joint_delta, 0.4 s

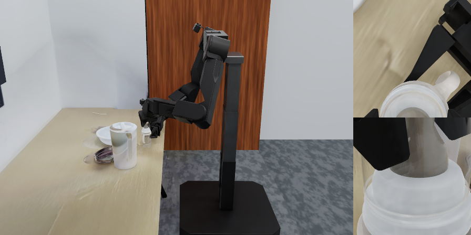R joints -20 -3 38 -44 11 37 -32, 492 150 62, 27 96 -5, 96 -27 0, 39. L joints 16 -35 -34 97 38 -27 -61, 495 152 136, 27 -42 -86, -85 -53 -1, 41. Torso joints 20. Base. Camera 300 1982 846, 1 -94 -34, -100 -1 0

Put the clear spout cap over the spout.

R500500500500500500500527 L499501500498500499502532 B500500500
